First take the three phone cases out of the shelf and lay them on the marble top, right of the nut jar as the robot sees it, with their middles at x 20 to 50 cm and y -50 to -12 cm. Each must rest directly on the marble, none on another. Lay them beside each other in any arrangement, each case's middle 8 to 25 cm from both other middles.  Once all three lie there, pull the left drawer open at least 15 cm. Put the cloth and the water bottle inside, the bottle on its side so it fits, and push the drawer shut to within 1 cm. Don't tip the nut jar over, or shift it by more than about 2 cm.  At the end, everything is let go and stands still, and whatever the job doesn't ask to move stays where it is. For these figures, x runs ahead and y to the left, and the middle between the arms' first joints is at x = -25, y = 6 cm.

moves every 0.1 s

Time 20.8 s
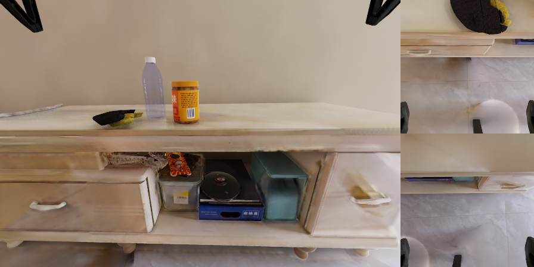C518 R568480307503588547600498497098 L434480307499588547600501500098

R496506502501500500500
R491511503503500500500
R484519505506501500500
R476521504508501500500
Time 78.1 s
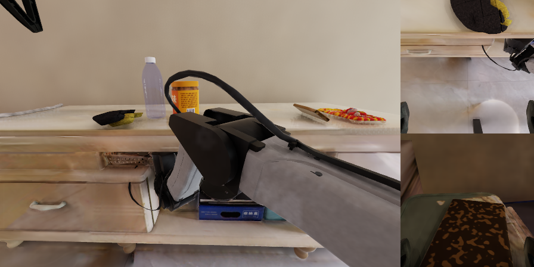C518 R481572383516514598599500484096 L434480307499588547600501500098

R517503493500516500500
R510503493500511500500
R506502493500507499500
R503502493501505499460
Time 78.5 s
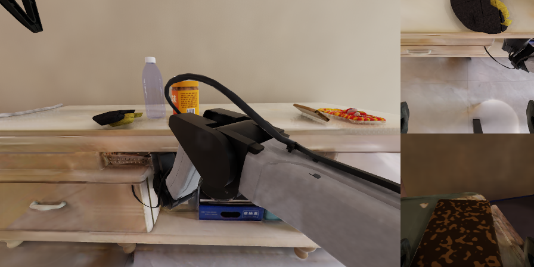C518 R485572383526514596596500474086 L434480307499588547600501500098

R502502493500504499460
R501503493500503499479
R500503494500503499481
R500503493500502499481
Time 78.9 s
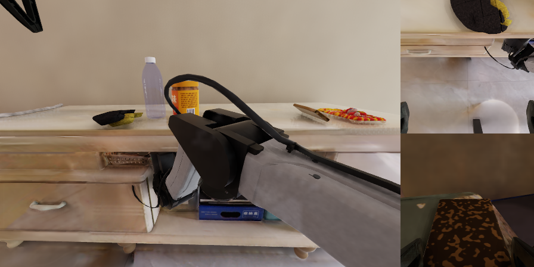C518 R486572383528513595596500472074 L434480307499588547600501500098

R499503494500502499481
R499501495501501499490
R499498495502500499490
R499493495505499498490
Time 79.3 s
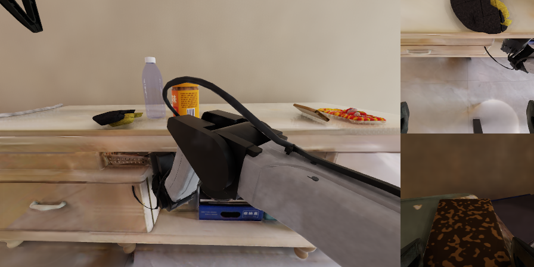C518 R486572382530511595595500470074 L434480307499588547600501500098

R499489495507499498490
R498487496506499498490
R498486497505499498490
R497487499503499499490
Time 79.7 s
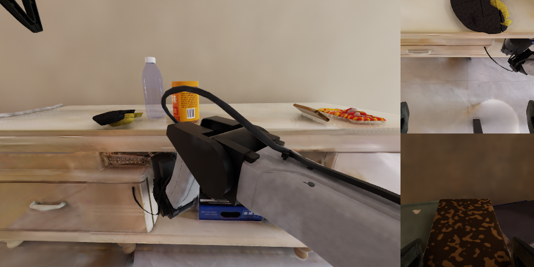C518 R487571381531505595595500469074 L434480307499588547600501500098

R496488500503499499490
R496489500
R496489500
R496489501
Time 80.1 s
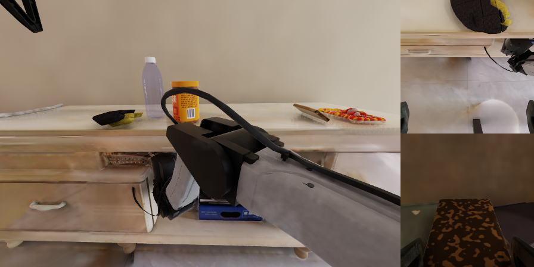C518 R487570381531504595595499469074 L434480307499588547600501500098

R496490501
R496490501502498502490
R496491501502498502490
R496491501502498502490
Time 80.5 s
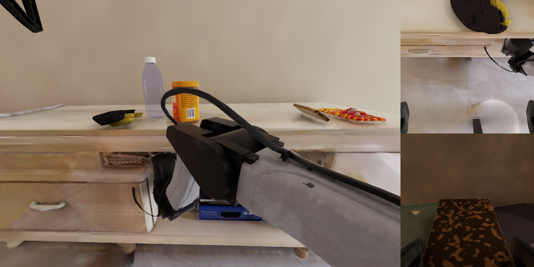C518 R487570380531504595595498469074 L434480307499588547600501500098

R496491502
R495491502
R496491502
R496491502
R496492502
R496492502
R496492502
R497492502
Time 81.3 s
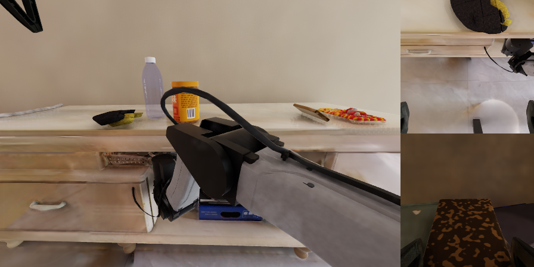C518 R487570380530504595595498470074 L434480307499588547600501500098

R497492502
R498492502
R499492502
R501493503
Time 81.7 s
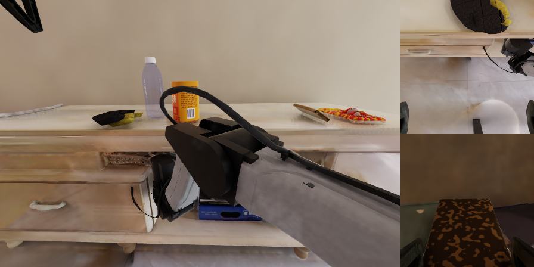C518 R486570380529504596596498471074 L434480307499588547600501500098

R501493503
R501494502
R502495502
R502496502
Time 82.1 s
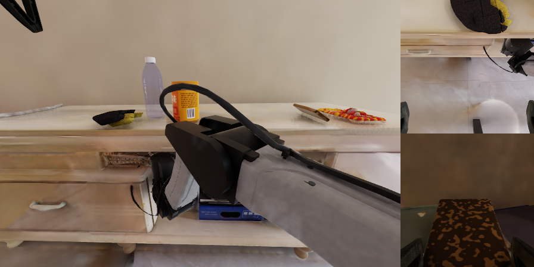C518 R486569380529503596596499471074 L434480307499588547600501500098

R502498501
R502499501
R502499501
R503497495
R505494488499500501490
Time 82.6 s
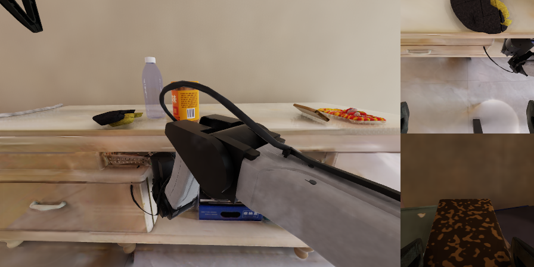C518 R486569380529503596596499471074 L434480307499588547600501500098

R508493475
R508492465499498502490
R506495464498497501490
R504497462498496502490
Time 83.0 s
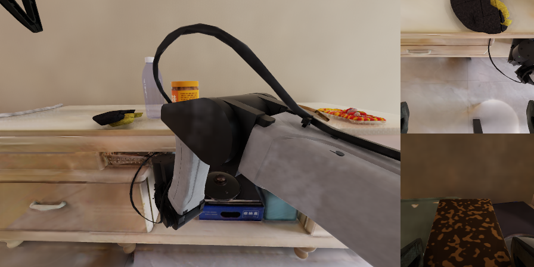C518 R490567369527507596596496473074 L434480307499588547600501500098

R505496461499496503490
R505495461500496504490
R504492460499496504490
R504489459499496504490
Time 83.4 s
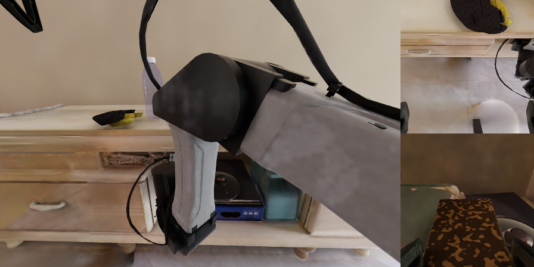C518 R494567356522511597597495478074 L434480307499588547600501500098

R504488461499496505490
R507485462497497505490
R509480463495498505490
R510482464494498505490
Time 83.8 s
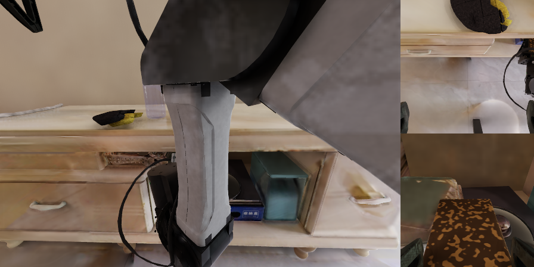C518 R496563345518516597598495482074 L434480307499588547600501500098

R513483465493498506490
R516487464490497504490
R516489466489497504490
R517482462490496506490
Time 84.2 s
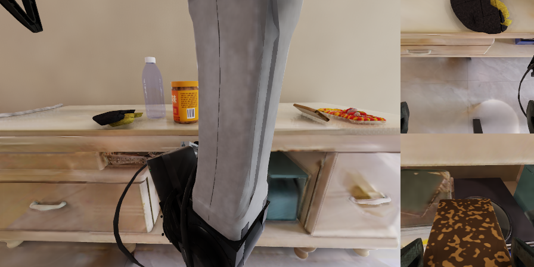C518 R503554332515528595599495486074 L434480307499588547600501500098

R518479457489495506490
R521476453490494505490
R521474454491494506490
R522473456493494504490
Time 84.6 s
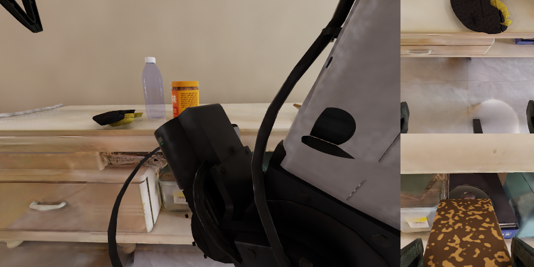C518 R510544319510538592600496491074 L434480307499588547600501500098

R522472459494494503490
R521466467499495503490
R522461473502495502490
R522458483506496500490
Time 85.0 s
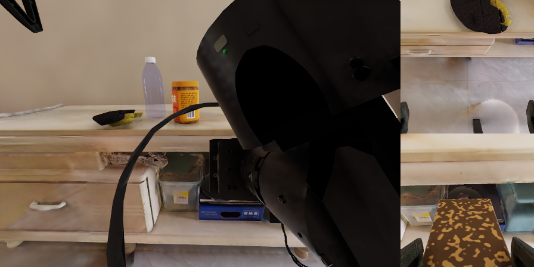C518 R519527306502539592600502497074 L434480307499588547600501500098

R523457490508497498490
R525460501510498494490
R527462508510499492490
R528470520509499491490
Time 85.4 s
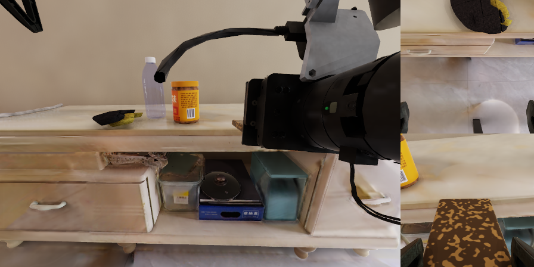C518 R529509306501524597600507497074 L434480307499588547600501500098

R526476530509498491490
R521489537505497491490
R515502538501495491490
R508511537498493491490
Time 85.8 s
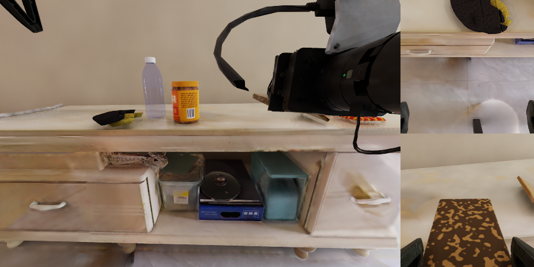C518 R540501317507513599600505492074 L434480307499588547600501500098

R507509538498493494490
R508508540498494495490
R509503541500495496490
R510502543501495497490
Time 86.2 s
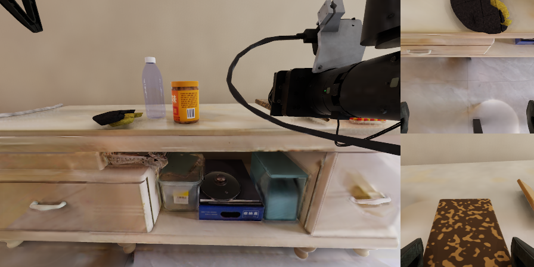C518 R545504329506513599600502493074 L434480307499588547600501500098

R512506544500496497490
R512508542499496497490
R512511542498497498490
R513512543499497498490
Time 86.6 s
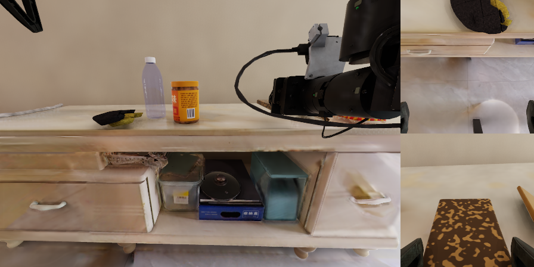C518 R551506341506513599600502494074 L434480307499588547600501500098

R512513541499498498490
R509516537498498498490
R505515532499498498490
R504514529
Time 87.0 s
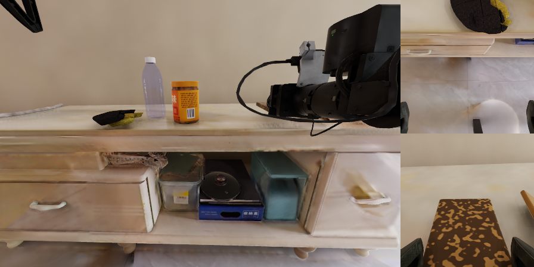C518 R554510350505513599600502494074 L434480307499588547600501500098

R503514525
R503512520
R503511517
R502510516
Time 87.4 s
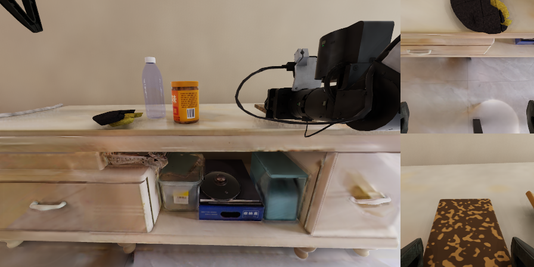C518 R554512354505513599600502495074 L434480307499588547600501500098

R502512517
R502513517
R502513516
R502511513
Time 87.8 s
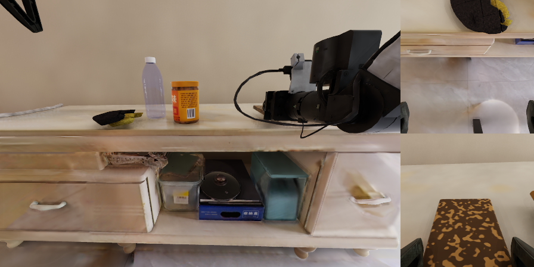C518 R554513356505513599600502495074 L434480307499588547600501500098

R502510512
R503510512
R503510511500499498519
R502510510499499498519
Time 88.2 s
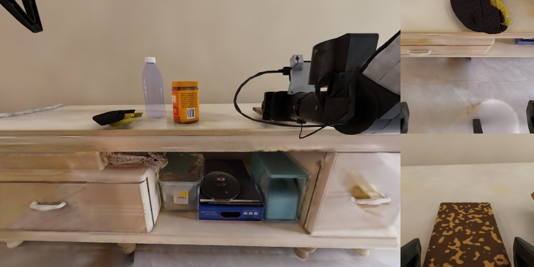C518 R554513357504512599600502495085 L434480307499588547600501500098

R502510509499500498514
R502511509
R502512508
R502511506
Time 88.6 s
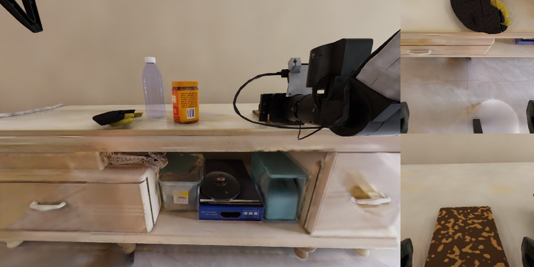C518 R555515359504513599600501495092 L434480307499588547600501500098

R501506503
R501501502
hold
hold
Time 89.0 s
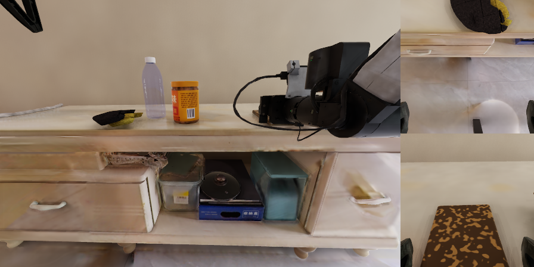C518 R555516360505513599600500495092 L434480307499588547600501500098

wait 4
R499496498 L498504501500498499500
R499491495499499501500 L496507501501497498500
R498481484497499501500 L491517503502492496500
R496468473498498501500 L488525503502488494500
R497463476 L493519500501490494500
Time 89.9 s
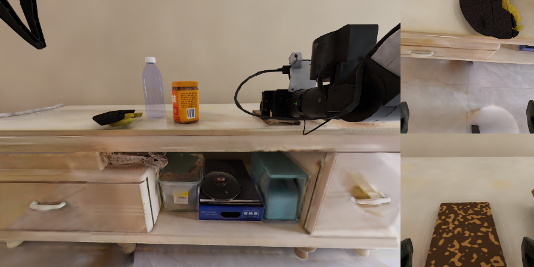C518 R554510356503516599600500497092 L430485308497587549600499507098

R498473469499498501500 L492522500501488493500
R500493462490499501500 L489526503504485492500
R501493462491499501500 L488527501503485491500
R505481462494500501500 L488530501502484490480
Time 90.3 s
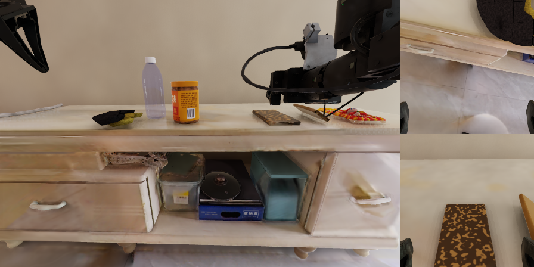C518 R555504347502524597600500497092 L426493310495585552598493520093

R509484460490501501500 L487530503504484490480
R509485464491501501500 L489529502503485490490
R509473467494501501500 L489530501503484489469
R510467469494501501500 L488530503504483489469
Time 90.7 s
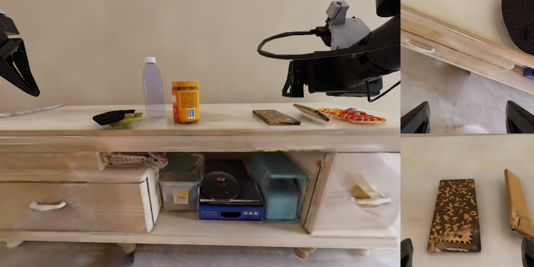C518 R558503336504538592600501496092 L421502312493584555594486533063

R510467471496501500500 L489529501503484490485
R510464471497501500500 L488531501503484489485
R510469468494501500500 L486532502504484489485
R509471470494501500500 L488530501503485490493
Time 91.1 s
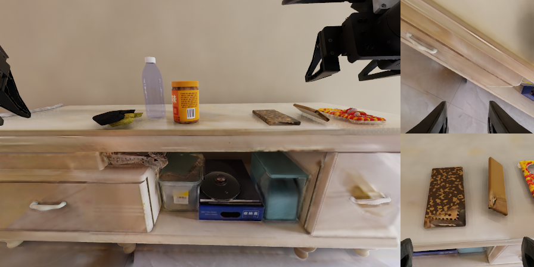C518 R564494325507550586600501492092 L415512314490581558585476548034

R509468470495500500505 L488534502503484489500
R509470469494500500505 L486538504504483488500
R506475474496500499500 L488537501502485488500
R502478482499499499500 L489539500501485487500
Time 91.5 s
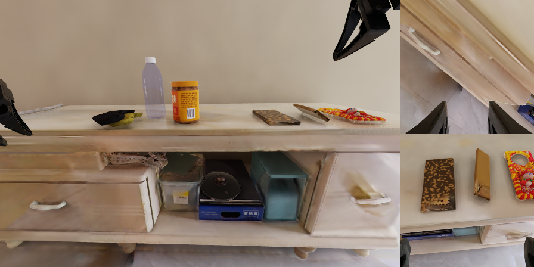C518 R568487316508558581599501489096 L410522316486578561574467558034

R501485485498499499500 L486539503504484487500
R501490487 L488536501503485488500
R500492491 L489540499502485487500
R498495494 L487539502504485487500
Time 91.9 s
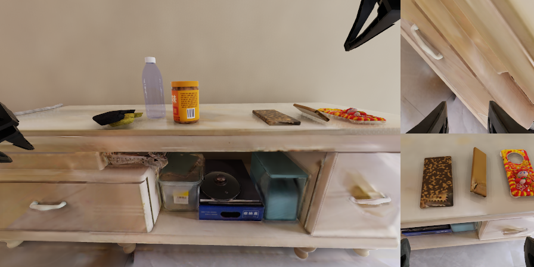C518 R569485314509560580599500489096 L405530318484575564563458565034

R497496495 L488539501503486488500
R497496495 L489542499502485487500
R497497495 L487541501503485487500
R497497495 L487540500503485487500
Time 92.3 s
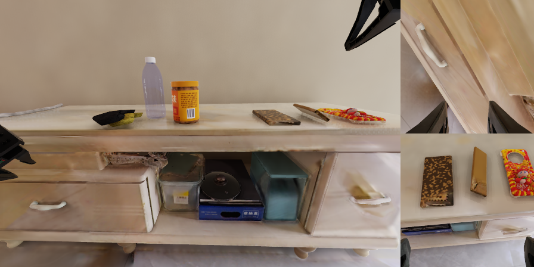C518 R569485313508560580599500490096 L398543321480572567548448571034

R498496496 L488543499503485487500
R498497497 L487543500504485487500
R499498499 L488543499503486487500
R499500499 L488544498503486487500
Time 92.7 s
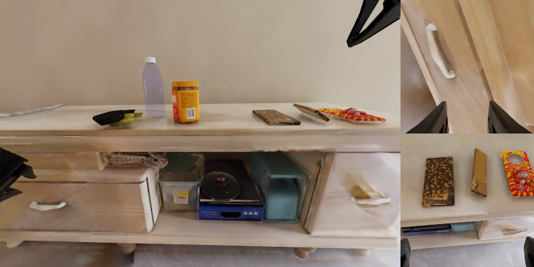C518 R568484313508559580599500490096 L392554323476569568533440573034

L487544499505485487500
L487543498504486487500
L488545498504486486500
L486542502505486488500
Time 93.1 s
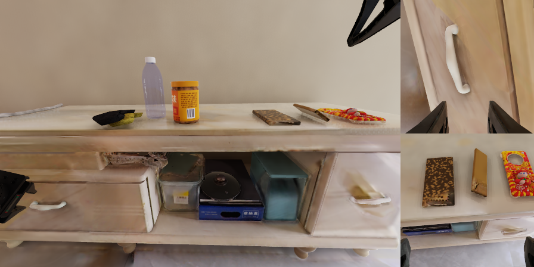C518 R568483313508559580599500490096 L387568324473567569517433572034

L486534504505488489500
L484528509505489491500
L483522513506491494500
L486518512504493495500
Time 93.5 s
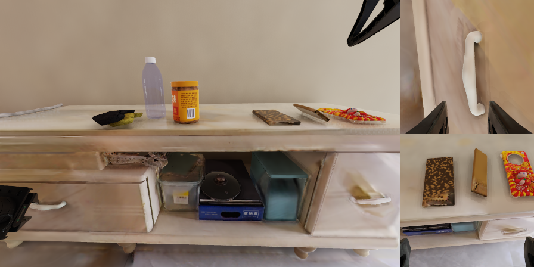C518 R568483313508559580600500490096 L383578327471566569505429570034

L490516511502495496500
L490511512502496498500
L491509513502497499500
L494507510
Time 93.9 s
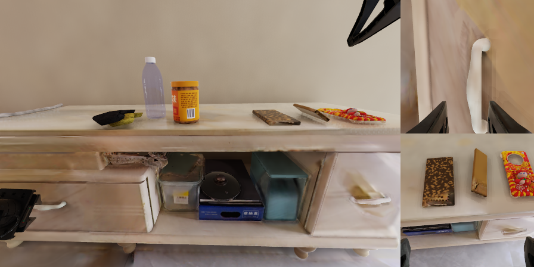C518 R568483312508559580600500490096 L381581330471566570501427569034

L495506509
L495506509
L496507509
L497508509
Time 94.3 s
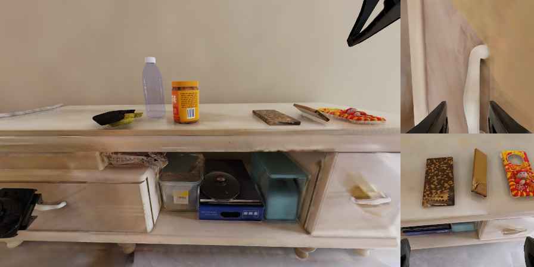C518 R568483312508559580600500490096 L379582332470565570500427568034

L498508508
L498508508
L498506505
L499505504
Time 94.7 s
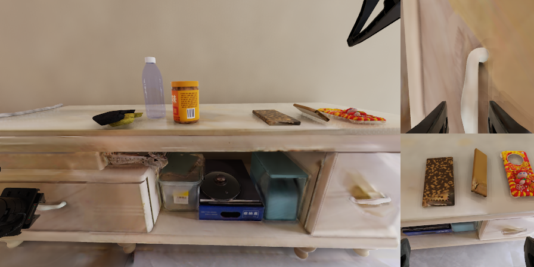C518 R568483312508559580600500490096 L378583333470564570501426568034

L500505502
L500505502
L500505502
L500505502
L500504501
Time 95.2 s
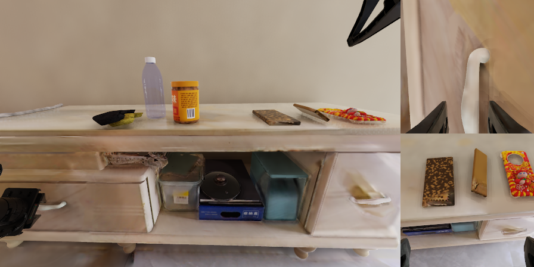C518 R568483312508559580600500490096 L378584334470565570500427568034

L500502500
hold
hold
hold
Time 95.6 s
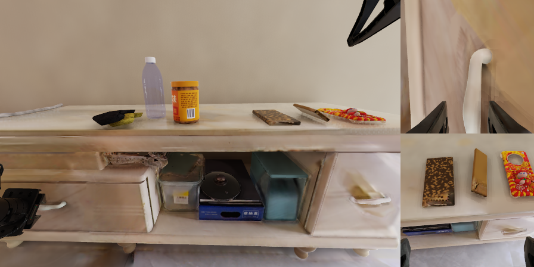C518 R568483312508559580600500490096 L378584334470565570500427568034

L500500500500500500466
L500500500500500500466
L500502498498500500486
L501503498498500500486
L500503498498500500486
L500503493
L500503488
L500503474
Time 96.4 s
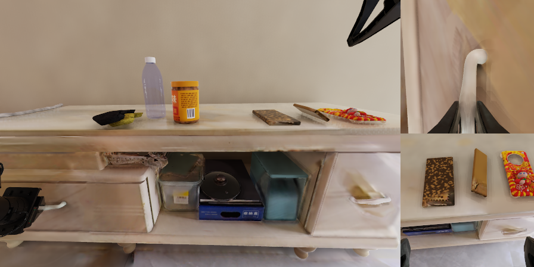C518 R568483312508559580600500490096 L378583334470564571500426567014

L501504461
L501504447
L501504442497500499490
L502504444497500499490
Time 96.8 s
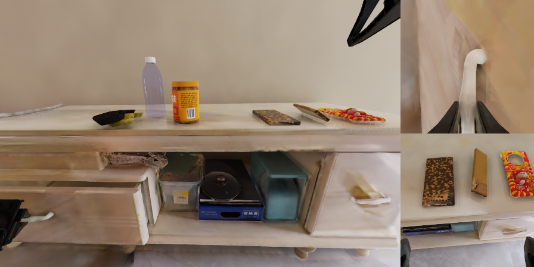C518 R568483312508559580600500490096 L378583325469563571501425566014

L502504445497500499490
L502504445497500499490
L502504447497500499490
L502504446497500499490
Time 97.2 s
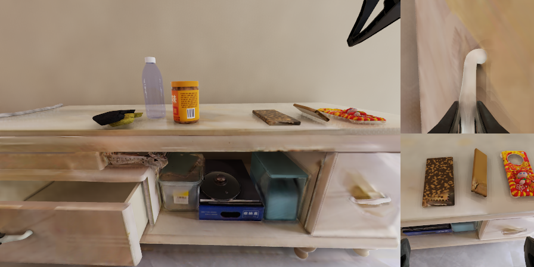C518 R568483312508559580600500490096 L378584311470563572501425566014

L502504445497500499490
L502503447497500499490
L502503446497499500490
L502503446497499500490
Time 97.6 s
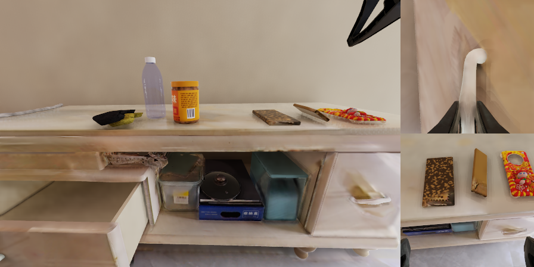C518 R568483312508559580600500490096 L378584296471562573501424565014

L502503449496499500490
L502502463496499501490
L502502468496499502490
L502502470496498501490
